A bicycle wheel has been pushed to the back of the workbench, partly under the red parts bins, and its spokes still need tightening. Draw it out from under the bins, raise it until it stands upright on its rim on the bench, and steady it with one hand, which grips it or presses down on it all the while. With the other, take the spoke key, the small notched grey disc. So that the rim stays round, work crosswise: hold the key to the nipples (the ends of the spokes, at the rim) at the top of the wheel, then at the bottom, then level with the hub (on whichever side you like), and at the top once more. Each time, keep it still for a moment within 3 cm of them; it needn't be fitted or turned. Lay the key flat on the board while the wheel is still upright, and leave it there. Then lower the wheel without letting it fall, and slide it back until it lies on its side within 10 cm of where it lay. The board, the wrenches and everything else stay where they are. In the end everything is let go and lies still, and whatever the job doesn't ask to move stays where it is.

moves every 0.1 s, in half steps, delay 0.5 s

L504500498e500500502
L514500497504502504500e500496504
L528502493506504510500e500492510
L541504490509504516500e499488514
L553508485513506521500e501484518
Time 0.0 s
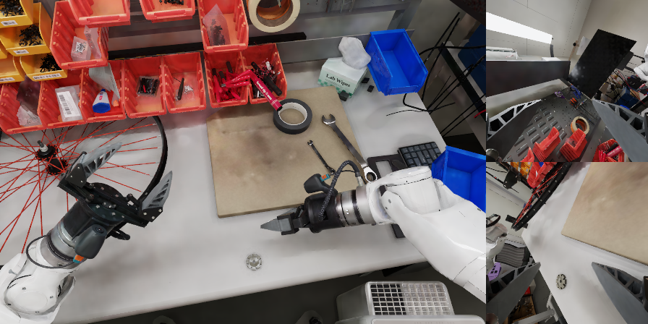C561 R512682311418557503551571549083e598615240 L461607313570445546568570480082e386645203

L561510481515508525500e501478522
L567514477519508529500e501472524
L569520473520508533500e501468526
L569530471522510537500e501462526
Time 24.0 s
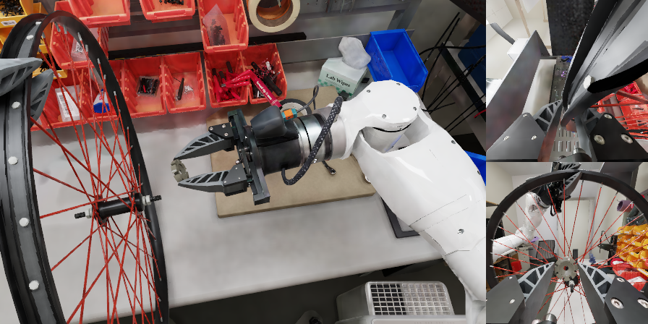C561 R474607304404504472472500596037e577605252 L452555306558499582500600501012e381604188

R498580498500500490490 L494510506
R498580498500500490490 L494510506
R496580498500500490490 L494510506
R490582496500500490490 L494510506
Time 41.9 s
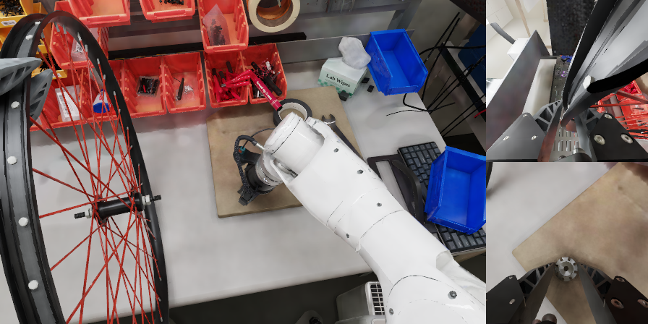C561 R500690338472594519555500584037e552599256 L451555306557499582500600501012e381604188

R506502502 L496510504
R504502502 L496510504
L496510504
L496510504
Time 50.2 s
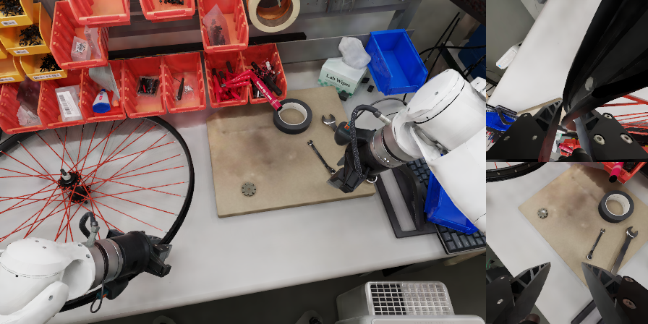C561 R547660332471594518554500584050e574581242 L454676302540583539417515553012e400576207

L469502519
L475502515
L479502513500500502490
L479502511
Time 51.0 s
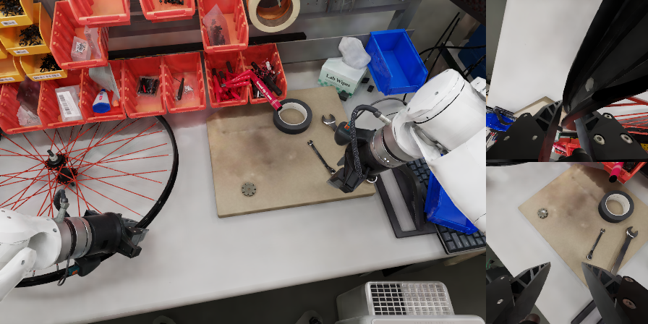C561 R547660332471594518554500584050e574581242 L443677309542583537419515557012e399579212

L492502506
L494502504
L494502502
L494502502
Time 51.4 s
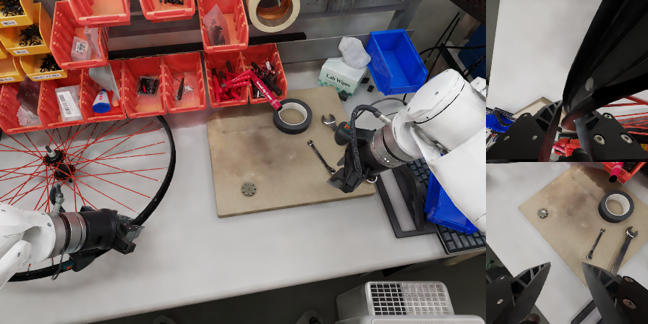C561 R547660332471594518554500584050e574581242 L441677311542583537420515558012e400579213

L494502502
L494502502
L494500502
L494500502
L496500500
hold
L498500500500500500518
L498502500500500500518
L502500500500500500513
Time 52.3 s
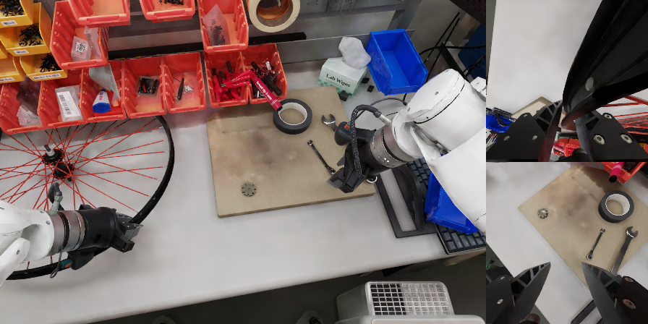C561 R547660332471594518554500584050e574581242 L440677311542583537420515558012e400580213

L506498500
L506498498
L506498498
L504498500
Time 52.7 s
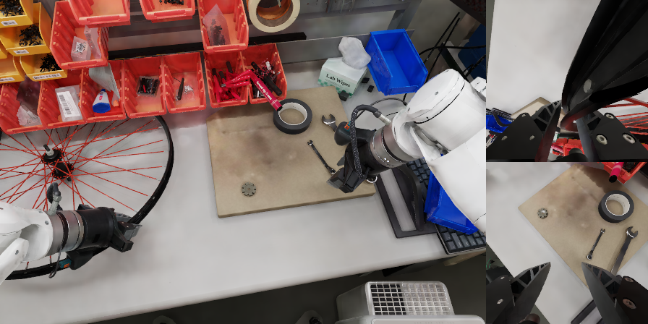C561 R547660332471594518554500584050e574581242 L439677311541583537420514558027e400580213

L490472492502502500513
L477448479500502500513
L460424468500498498507
L452410462
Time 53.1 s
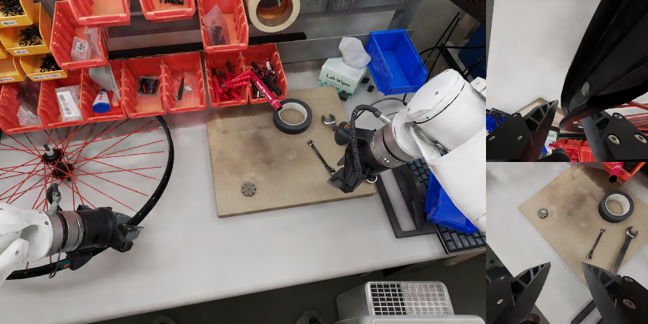C561 R547660332471594518554500584050e574581242 L439677311541583537420514558028e399579212

L459424470
L471448479
L485476489
L494494498
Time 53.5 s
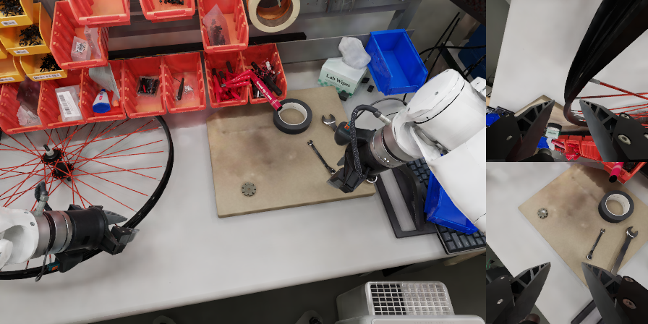C561 R547660332471594518554500584050e574581242 L435668307542583536420515558040e398577207

hold
hold
hold
hold
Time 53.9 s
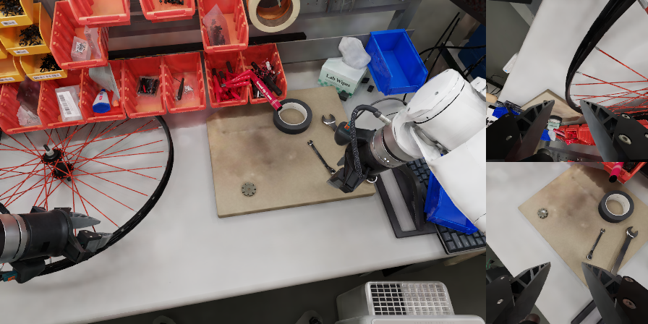C561 R547660332471594518554500584050e574581242 L429656302542583537420515558040e397575198

hold
hold
hold
hold
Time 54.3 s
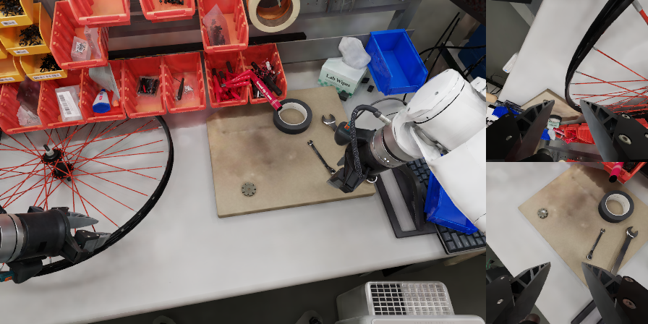C561 R547660332471594518554500584050e574581242 L429656302542583537420515558040e397575198

hold
hold
hold
hold
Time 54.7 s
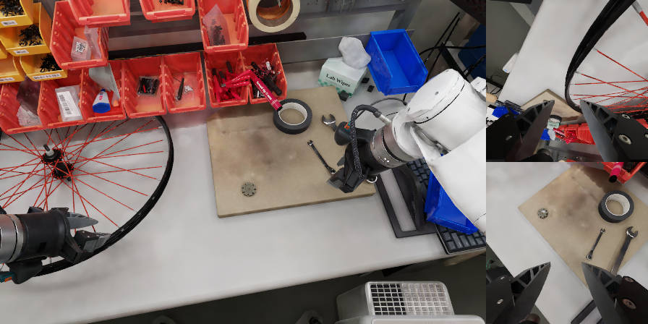C561 R547660332471594518554500584050e574581242 L429656302542583537420515558040e397575198

done
